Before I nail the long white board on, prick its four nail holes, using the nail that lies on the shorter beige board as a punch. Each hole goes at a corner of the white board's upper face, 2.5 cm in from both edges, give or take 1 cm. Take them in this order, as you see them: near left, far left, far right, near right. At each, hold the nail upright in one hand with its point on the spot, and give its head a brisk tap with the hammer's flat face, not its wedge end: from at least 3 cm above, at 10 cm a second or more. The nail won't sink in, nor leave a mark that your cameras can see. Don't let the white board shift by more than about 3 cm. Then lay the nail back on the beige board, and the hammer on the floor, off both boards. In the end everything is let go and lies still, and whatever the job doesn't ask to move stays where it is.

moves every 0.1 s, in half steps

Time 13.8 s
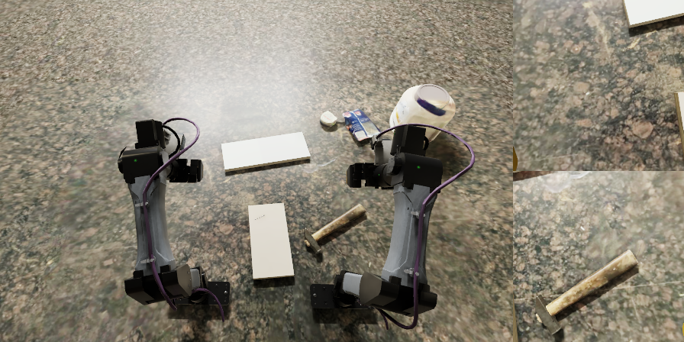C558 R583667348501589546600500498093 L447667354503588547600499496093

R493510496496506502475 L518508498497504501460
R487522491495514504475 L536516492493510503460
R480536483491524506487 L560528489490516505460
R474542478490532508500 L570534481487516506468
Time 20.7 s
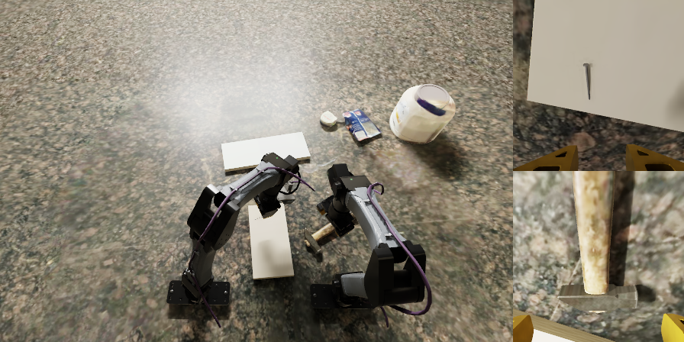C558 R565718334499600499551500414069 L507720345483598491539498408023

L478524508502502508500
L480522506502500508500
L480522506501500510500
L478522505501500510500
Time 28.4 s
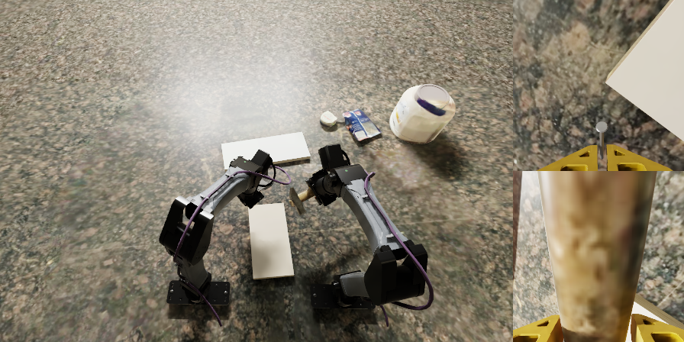C558 R549703358483592534548538421033 L493719357493598517566517427001

R408406605550502537490 L489446547535484468500
R406404608552502538490 L491446551535484468500
R423408590547500535490 L499448542530488472500
R421402592548500536490 L501448543532490473500
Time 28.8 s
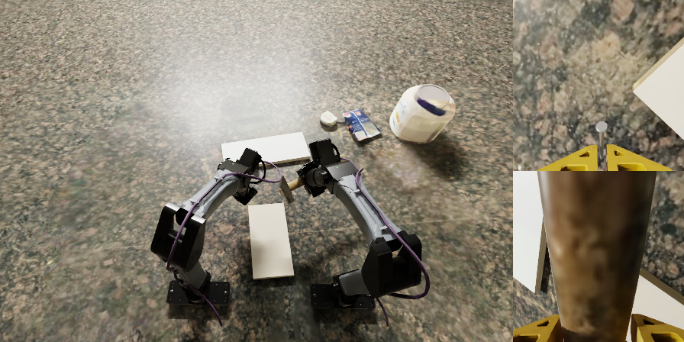C558 R542701366478587544544549424033 L489719361499597525573518434001

R419396596550500537490 L498448544533490471500
R426400585547498535490 L499448538531490475500
R419392593551498535490 L495446544533488474500
R415386598554498537490 L497444548535488472500
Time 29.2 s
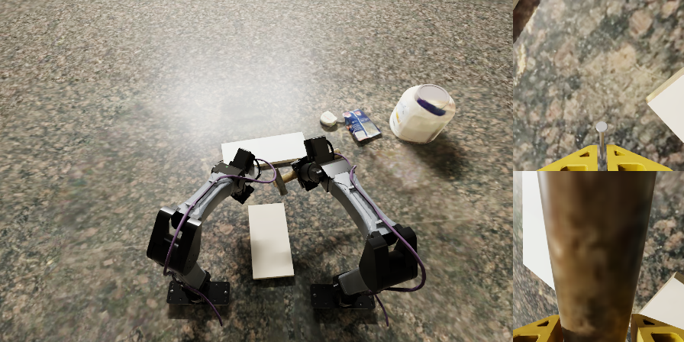C558 R536699373474582550540557428033 L487719364503595532577518439001

R422388588551498535490 L497446541531492475500
R419382593554498537490 L495442544533490474500
R437386576548498533490 L504442538531494477500
R426378588553498536490 L498442544535492475500
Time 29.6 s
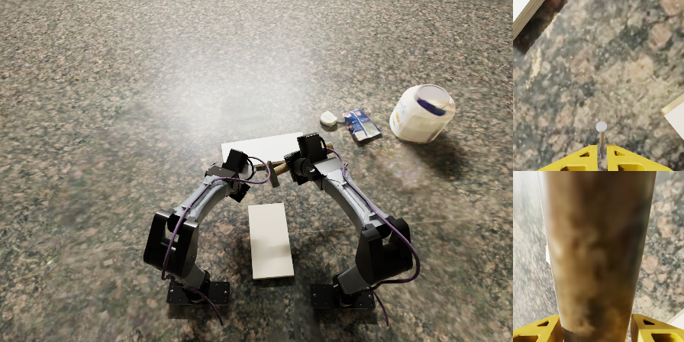C558 R531698380470577556537564433033 L484719367506592538581518445001

R437380576549498531490 L503442540531494477500
R442382565547498530490 L504442534526496481500
R433376574550498533490 L503440540530494479500
R439378568549498531490 L503440535529496481500
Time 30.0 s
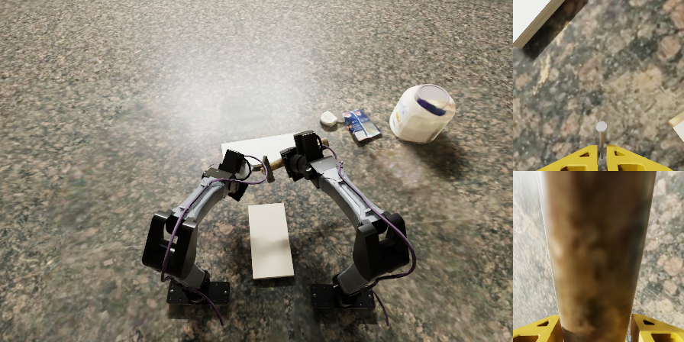C558 R527697384467573560535569436033 L483720369507591542584517448001

R445380562545498529490 L503442533526496481500
R437374571550498533490 L499440538530494479500
R443372566549498531490 L503438535530496479500
R448374562547498530490 L504440531528496482500
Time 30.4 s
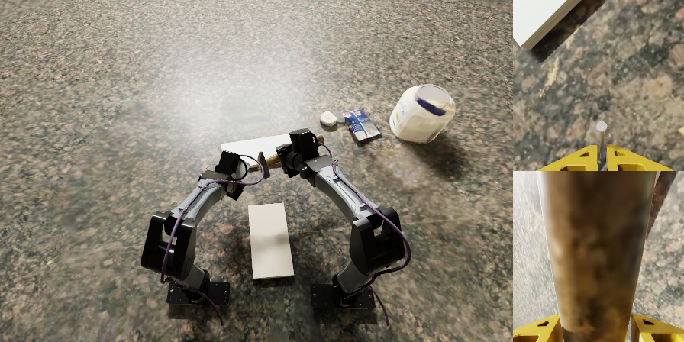C558 R523697388465569563533572439033 L481720371509589545586516451001

R437368571552500534490 L500438540532494480500
R442368567550500533490 L502438537531496482500
R445370562547498530490 L501438532528496482500
R457370548544498528490 L508436529527500484500
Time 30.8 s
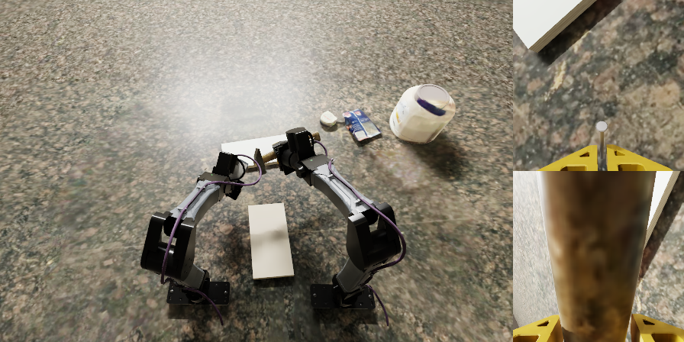C558 R520697391464566566531575441033 L480721372509587548587516454001

R443360566550500533490 L501434539532496480500
R444362564550500533490 L499438535531496482500
R448366559549498531490 L500438533528496482500
R456368546545498529490 L508434529526500486500
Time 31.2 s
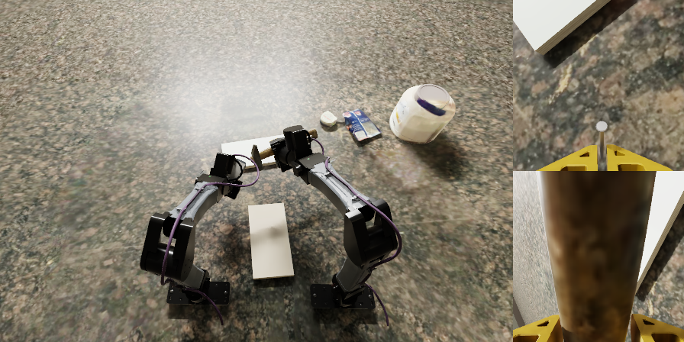C558 R518696394463563568529577444033 L479721373510586551589515457001

R447360561550498533490 L502432537531496482500
R448362559550498533490 L501434536531496482500
R450364556549498531490 L503436533530498483500
R457364541545498529490 L507434530528500487500
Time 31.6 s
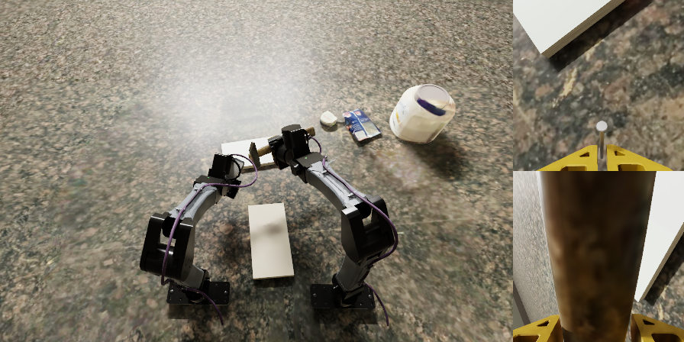C558 R516696397462561570528580446033 L478721375511584553590514459001

R462362537544498528490 L510432528525502487500
R462364537544498528490 L510432525525502487500
R463364536544498528490 L508432524525502487500
R447364556550500533490 L497442534529496485500
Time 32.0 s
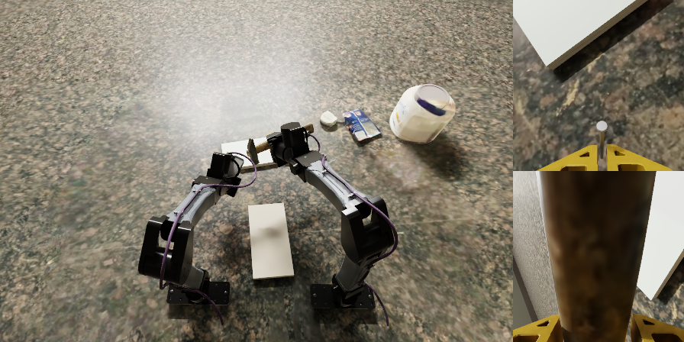C558 R514691399459555573525583450033 L478717376514580558591513460001

R436378573553500532490 L487462539530490483500
R431400584553500532490 L478490538525488483500
R433426590550502530490 L477508533521486482500
R439440587546504528490 L479508536524486482500
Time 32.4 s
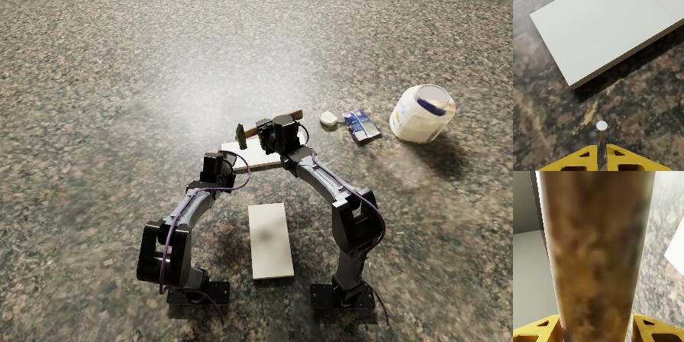C558 R504684409454539580516592464033 L474715381515571568594510468001

R445434581546506528490 L484504540524488482500
R460420562544504524490 L491504532519492486500
R466410552546504525490 L493510529515492488500
R472408546544504524490 L494516525512492489500
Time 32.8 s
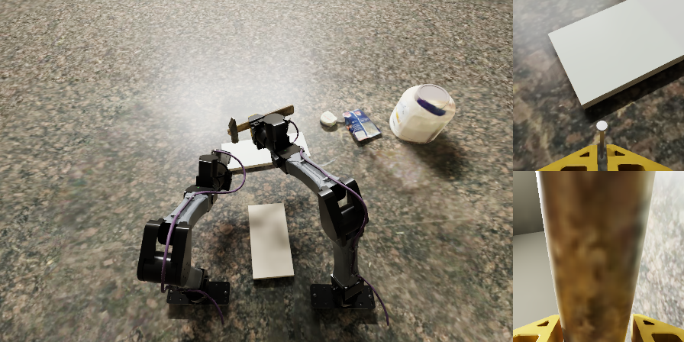C558 R497684418453530583511595472033 L472714385516563576596507474001

R472414546541504524490 L493524519508492491500
R474426540538504522490 L491524518507494493500
R478436534535504520490 L494520517506496494500
R483436527531502518490 L496518514506496494500
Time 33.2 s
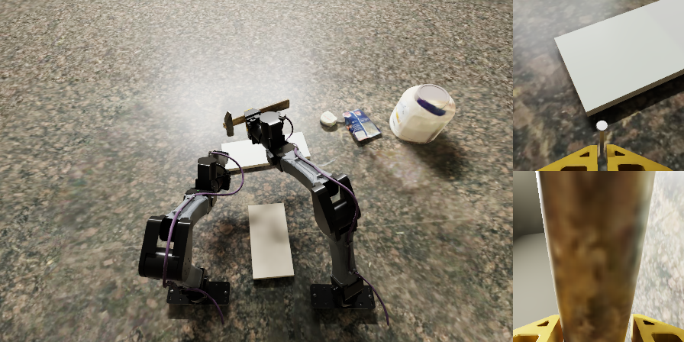C558 R493683422452523585507597478033 L471716386516559579597504478001

R487434525531502518490 L497518512505496496500
R488432523531502518490 L496520509503496495500
R488430523533504519490 L496522509
R488434523531504518490 L495524508502496497500
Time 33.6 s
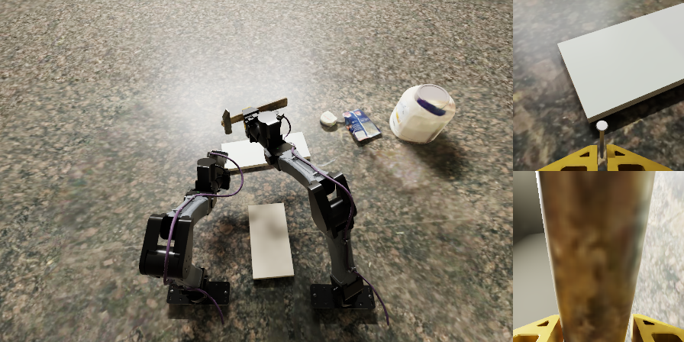C558 R492683425452519586505598481033 L470716388516556582598502479001

R491436518530502517490 L496524507
R494436513528502516490 L497522505
R498434511526502515490 L497520505
R499434509526502515490 L498518503
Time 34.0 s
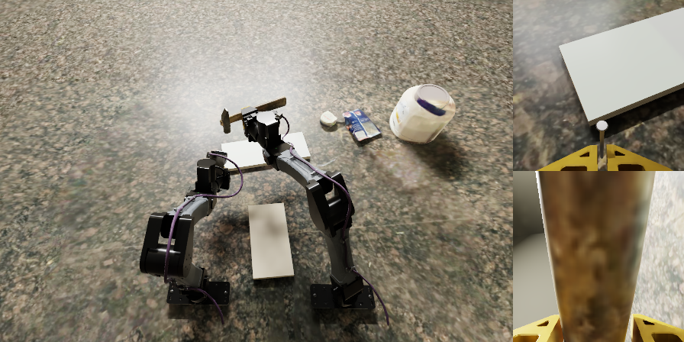C558 R491683426452518586505598482033 L470716388516554583598502480001

R499434509526502515490 L498520503
R499438509526502515490 L499522502
R499440509525502513490 L497520501
R500446507521502511490 L498512499
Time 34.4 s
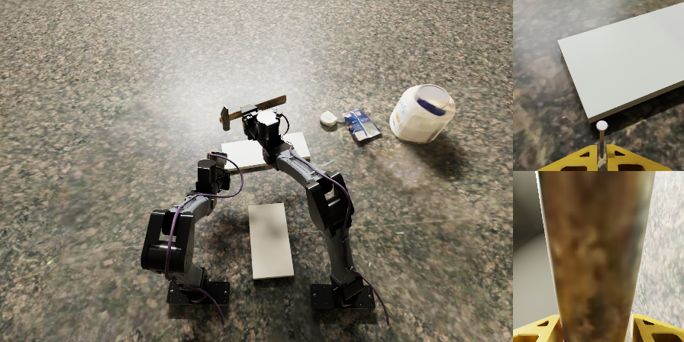C558 R490680427452513587502599487033 L470719388515555582598502480001

R500454504518502509490
R501464503513500509490
R500476500510500507490
R500486500505500503490
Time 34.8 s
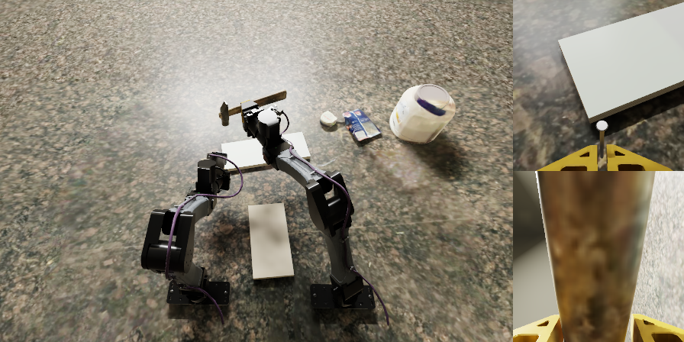C558 R490675427452505588498600493033 L470719388515555582598502480001

R500496500
hold
R500504500
R500504500
R500504500
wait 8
R499512497 L504500524511500498500
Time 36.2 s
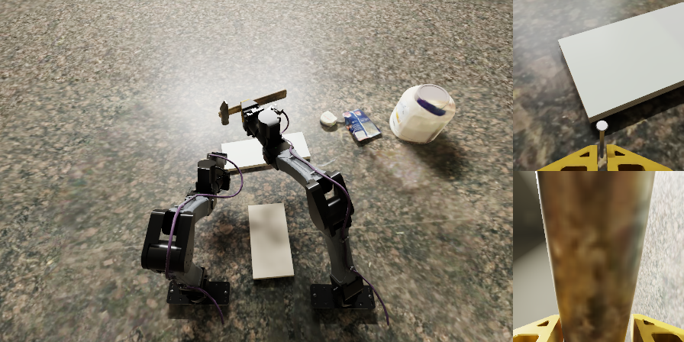C558 R490674427452504588498600494033 L470719388515555582598502480001

R498522496 L507498545524500496500
R495544492 L510502569533500493500
R495566490 L515494584539500492500
R493594481 L516488586543502492500
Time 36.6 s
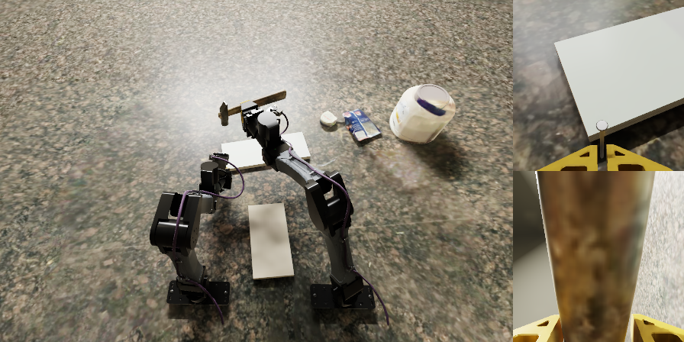C558 R490676427452503588497600495033 L471728395516550585598501481001

R494616477 L516478589546502492500
R496600481 L516454579543502492500
R499588480 L516450567539502494500
R501566479 L516452556535502494500
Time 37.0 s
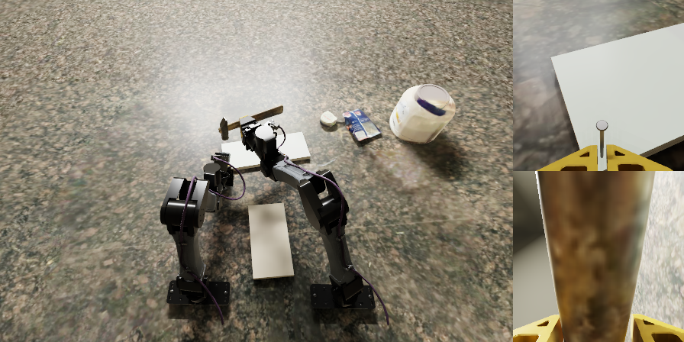C558 R488693424452509587500600490033 L472731403516539590598501482001

R504552479507502504490 L513468549528502494500
R502540482507500504490 L511476538521502497500
R502540482505500503490 L511476531517502496500
R502540482 L509472530516502498500
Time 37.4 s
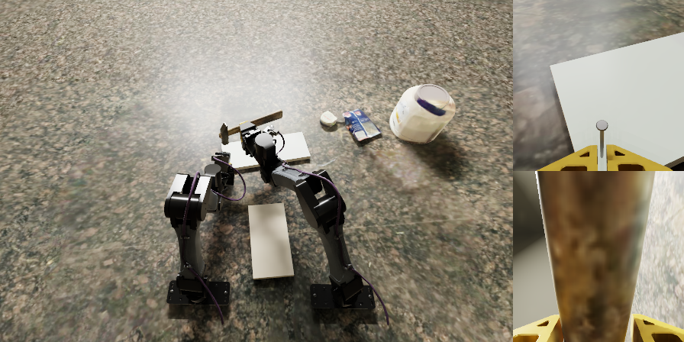C558 R488697422452506588499600493033 L472733405517535592598501482001

R505542482 L510476528516502498500
R504544483 L510480525513502499500
R504544483 L509482523511502498500
R505536484 L509478523511502498500
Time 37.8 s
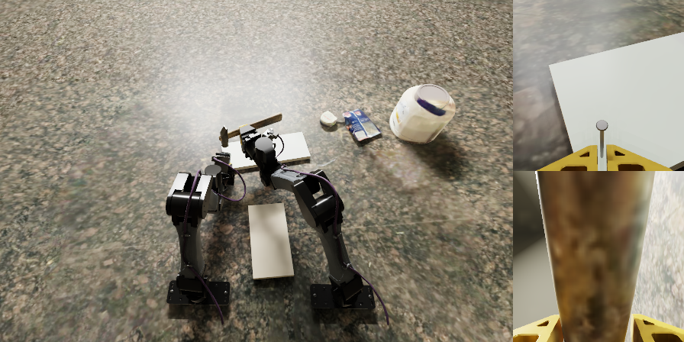C558 R488700421452505588498600494033 L472734406517534593598501482001

R507536485 L509478523513502499500
R506536487 L509480523511502498500
R506540487 L509484523510502499500
R506542487 L509482523510502499500
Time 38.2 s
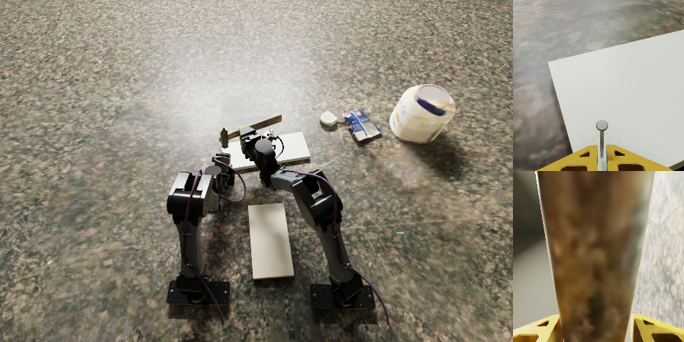C558 R488702421452504588498600494033 L472735406517534593598501482001

R507538485 L509478523510502499500
R507532485 L509478520510502499500
R506528487 L509478520510502499500
R506524487 L509478520510502499500
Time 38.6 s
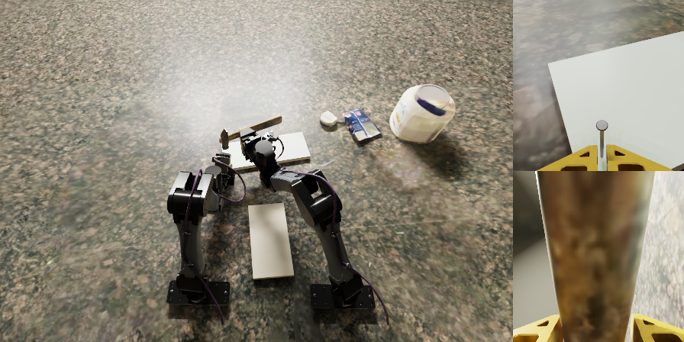C558 R488703421452504588498600494033 L472735407517533593598501482001

R506526487 L509478520510502499500
R505524489 L508480517508502498500
R502514494 L508484510
R501504498 L507494504
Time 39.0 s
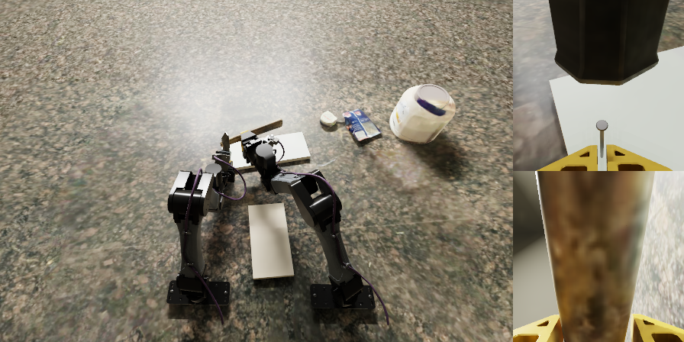C558 R488707420452506588499600493033 L472733409517529594598501482001

L506498499
L503500499
hold
hold
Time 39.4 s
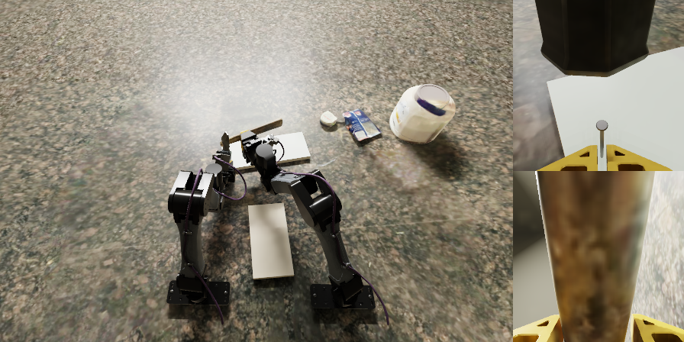C558 R488706420452504588498600494033 L473733409518529594598501481001

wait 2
R504496500 L500520493489500502500
R506490502 L499542487479500503500
R506490502 L498544484479500503500
R506488502 L498542484479500503500
R506518502 L499532487484500502500
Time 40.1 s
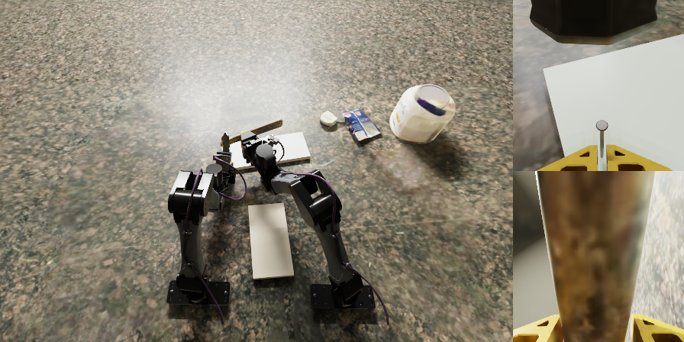C558 R488706419452505588498600494033 L473735408518533593598501481001

R505548503 L499528490486500503500
R503576502 L499524490489500502500
R503572502 L499524490487500501500
R508574495 L498522492489500502500
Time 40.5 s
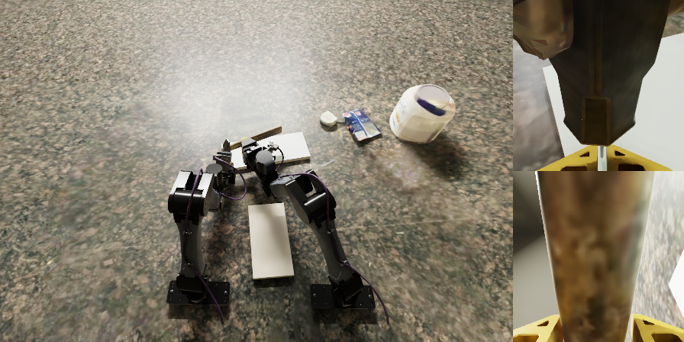C558 R489717419452506588498600492033 L473735408518534593598501481001

R513562491 L500520493492500502500
R513576487 L500516493492500502500
R512580489 L499514494492500502500
R508548495492500490490 L499516494492500502500
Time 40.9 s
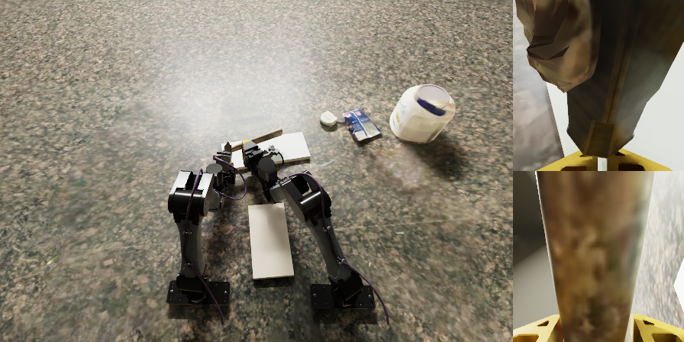C558 R489718418452495588491600500033 L473735408518534592598501481001

R503518502485500486490 L499514494492500502500
R501490506482500484490 L499514494492500502500
R500486507482500484490 L500516493492500502500
R500458507485500483490 L499508497497500501500
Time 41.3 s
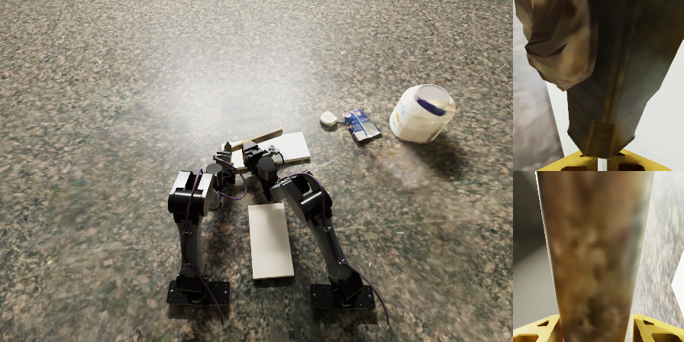C558 R489718418452499588492600497033 L473735408518534592598501481001

R500428507490500486490 L498500499500500500500
R499400509493500488490 L500492500504500500500
R500396507498500492490 L499492502
R502370516 L500462504507500500500
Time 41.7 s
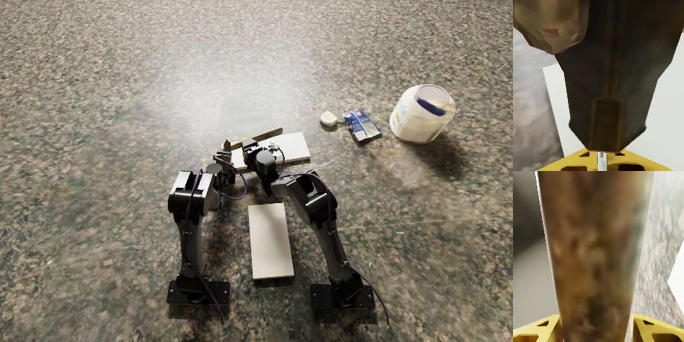C558 R489715419453508588497599490033 L473735408518534592598501481001

R502350523507500497490 L500432507509500501500
R501352550508498498490 L498416522509498501500
R499356571510498499490 L496398540510496499500
R503376562512498500490 L496408540512496500500
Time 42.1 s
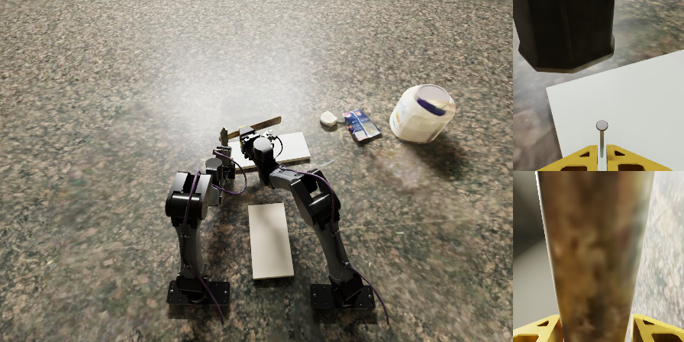C558 R487701425453505588496600492033 L473728412518533593598501481001

R505414570508498498490 L488436552509492501500
R497468574500496493490 L480462564504490500500
R489498569494494491490 L479472562504488500500
R485518564490492489490 L477492566500486500500
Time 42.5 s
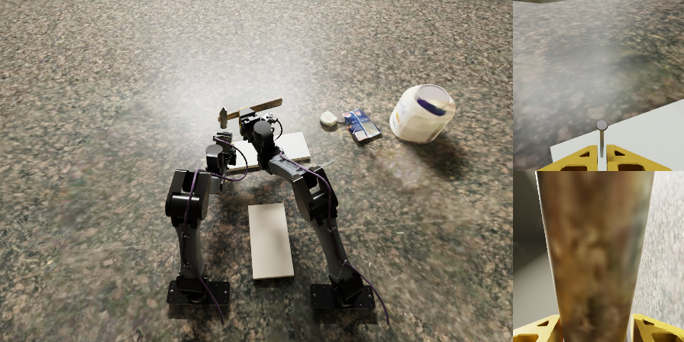C558 R487692437455499589493600498033 L474720422518528594598501481001

R486524562489492488490 L473516561496484500500
R486518548490492489490 L470528554494484501500
R492512531495494490490 L467528543497484501500
R497520508497494491490 L467534522497486501500
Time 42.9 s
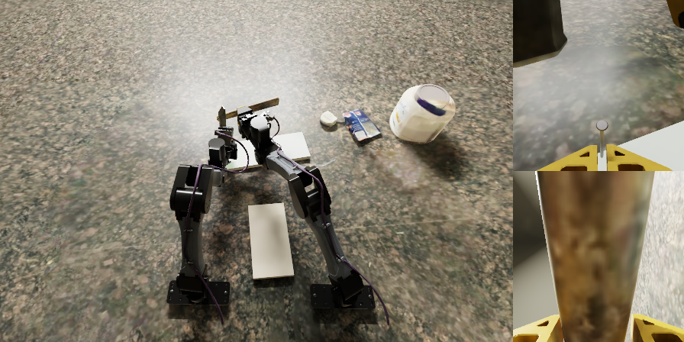C558 R485698443455504589496600493033 L475723430516530594599500483001

R499522502500494493490 L468536513499488502500
R499522497500494496490 L469530508502488501500
R499526497500494496490 L469520508503488502500
R498528496502494497490 L470508509507488500500
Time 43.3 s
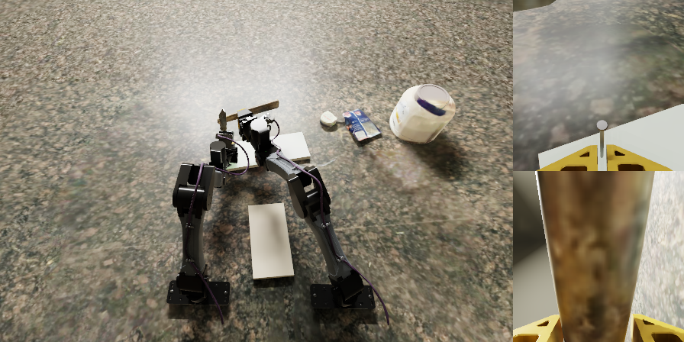C558 R485702443455506589497600492033 L474731429516535592599500484001

R497524498502494497490 L471498512511488502500
R497518498504494498490 L471496512512488500500
R497510498504494498490 L471494512512488500500
R498508499506494499490 L471494512512488500500
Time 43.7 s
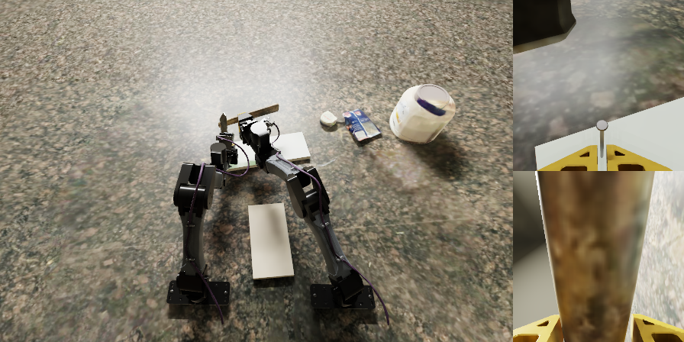C558 R485706442455507589497600491033 L474733429515535592599500484001

R498508499506494499490 L471494512512488500500
R498506499504494498490 L471492512512490500500
R498504499504494498490 L471488512512490500500
R498500499504494498490 L472482513512490500500
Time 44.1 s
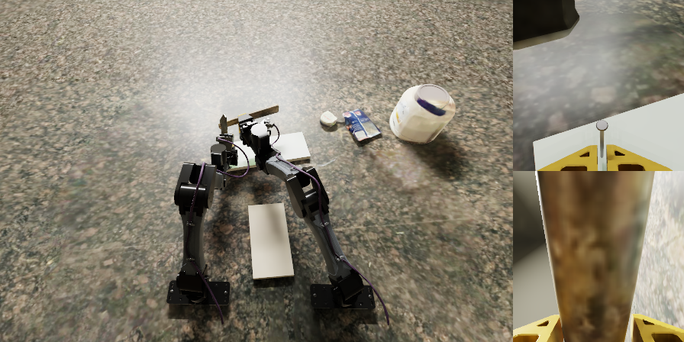C558 R485707442455506589497600492033 L474735429515535592599500484001

R496498500504494498490 L472480513512490500500
R496498500504494498490 L474482511512490500500
R496498500502494497490 L476484511511490502500
R496498500502494497490 L483488508508492503500
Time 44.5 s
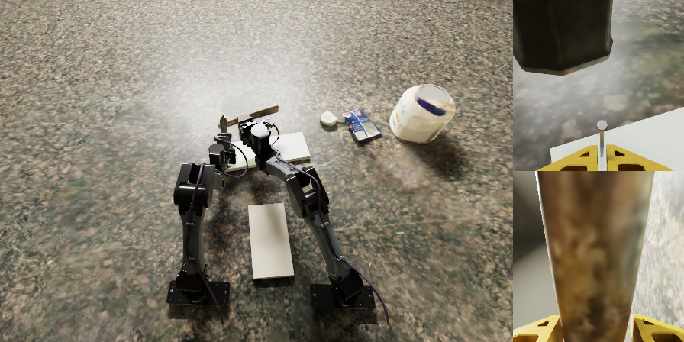C558 R485707442454506588497600492033 L471734430512532594599500487001

R497496501 L492492505504496500500
R500496500 L499496502
R503494502
R505494503
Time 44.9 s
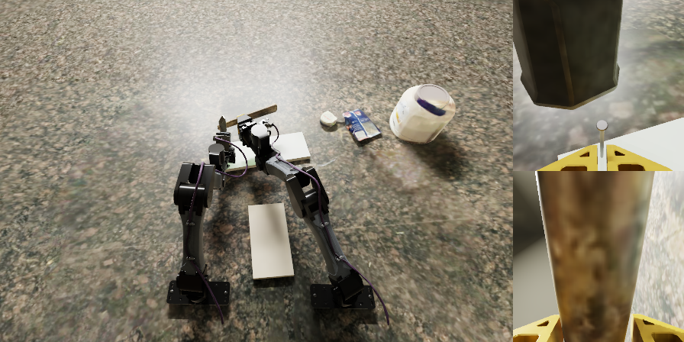C558 R484708441452506587499600493033 L470732431510530595599501489001

R505496503
R505496503
R505496503
R503496502
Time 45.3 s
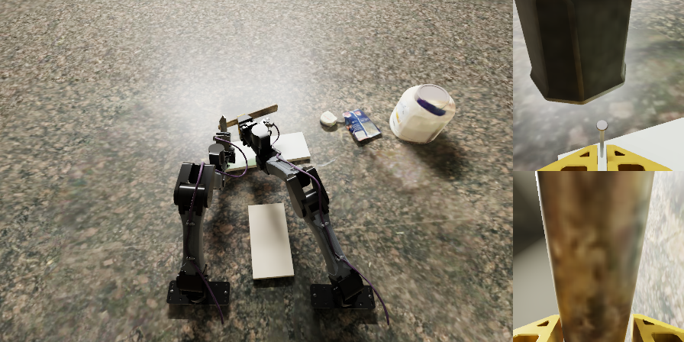C558 R485708442452506587499600493033 L470732431510530595599501489001

R502496501
R499496502
R499496502
R499496502
R499496502
R500496500
R500496500
R500496500
R499496502
R500496500
R500496500
R506488502 L500524493489500502500
R512482503 L500544486479500503500
R512482503 L498546484477500502500
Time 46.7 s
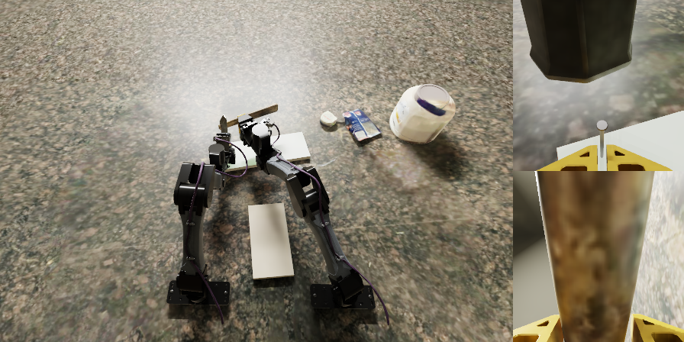C558 R485708442452506588499600493033 L470735430510533594599501489001

R511482502 L500540486480500501500
R507512500 L499526490487500501500
R501542498 L500526488487500501500
R499570497 L500526488487500501500
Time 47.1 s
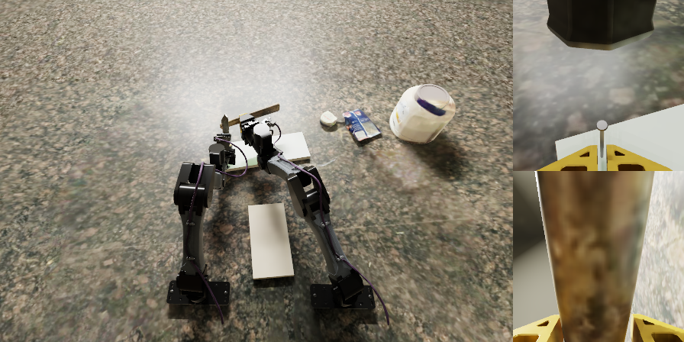C558 R486708443453505588498600494033 L470735430510535593599501489001

R499574497 L500526488487500501500
R502596489 L500524488490500501500
R505602484 L499520490490500501500
R509602479 L501518491493500500500
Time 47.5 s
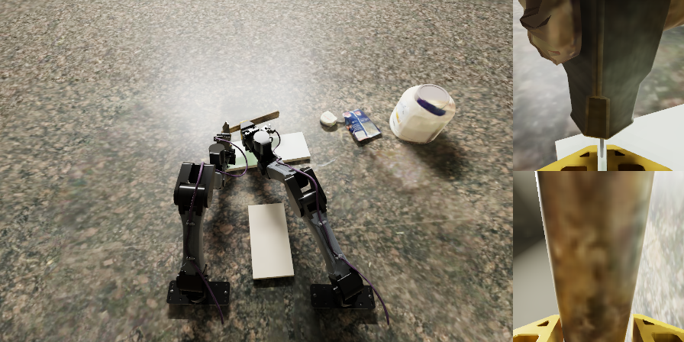C558 R487718442453504588498600494033 L470735430510535593599501489001

R507588481 L500516493493500500500
R504554486496498495490 L500516493493500500500
R501524491490498493490 L500516493493500500500
R499496494487498491490 L500516493493500500500
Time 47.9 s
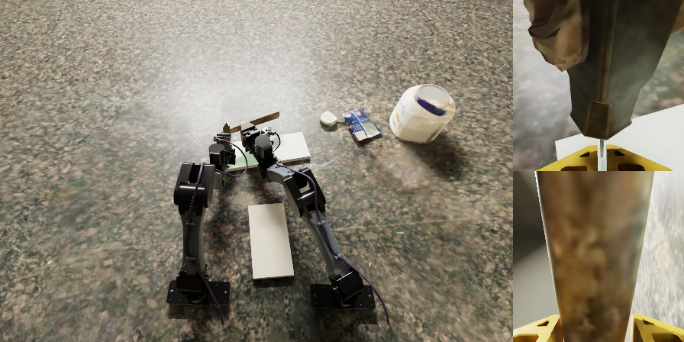C558 R487718442453498588495600499033 L470735430510535593599500489001

R498492496487498491490 L500516493493500500500
R498464496487498491490 L500508496497500501500
R497434498488498492490 L501500498502500501500
R496406500490498493490 L500492500504500500500
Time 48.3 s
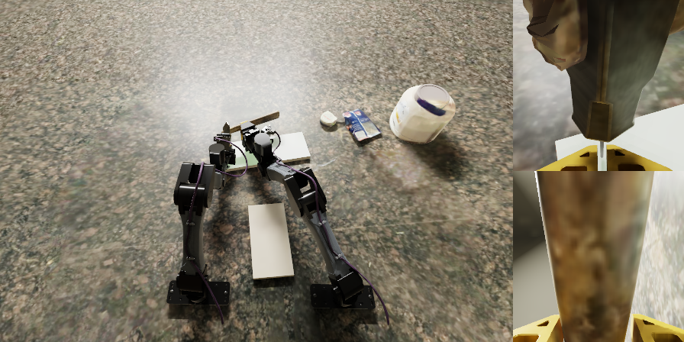C558 R487718442453504588497600494033 L470735430510535593599500489001

R497402498496498495490 L500490500
R497372505 L501462503510500499500
R498346511 L501432506514500500500
R500356507508498503490 L501432506514500500500
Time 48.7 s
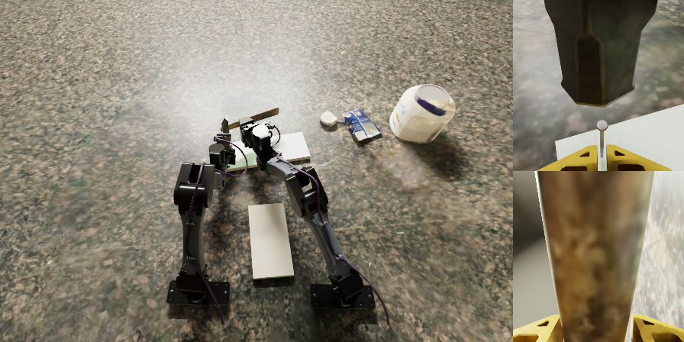C558 R486712444453509588500599490033 L470735430510535593599500489001

R524364515508500503490 L518414509513502499500
R544380524506502502490 L535394513514504500500
R570404524504506500490 L559396519516508498500
R592422516504510500490 L583396527520510499500
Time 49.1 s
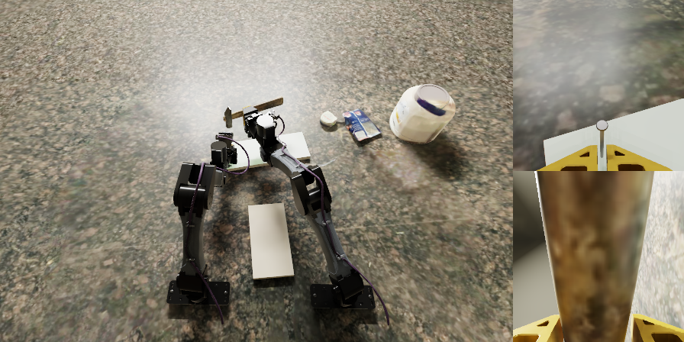C558 R492702449455507589498600492033 L474734430512539591599500487001

R581436504503508499490 L577402528523510498500
R577442495503508499490 L577410528524508496500
R570442491504506500490 L571418529522506495500
R555442485506502502490 L560424529521504497500
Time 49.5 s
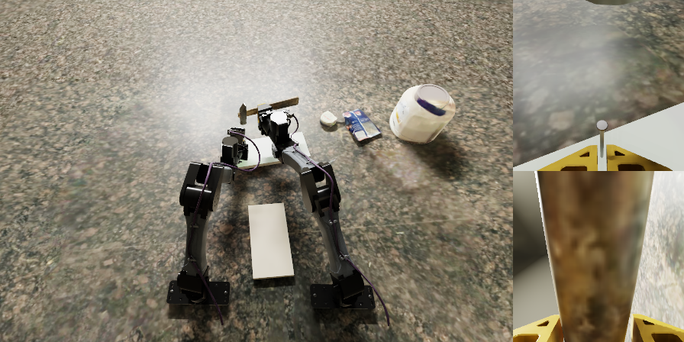C558 R506703451461511592499599488033 L487729432518537591598500481001

R561436487511502502490 L571438527519506496500
R573428490512504503490 L576454525516508498500
R566422490515504503490 L566466523514506497500
R574416493517506504490 L571472522513506499500
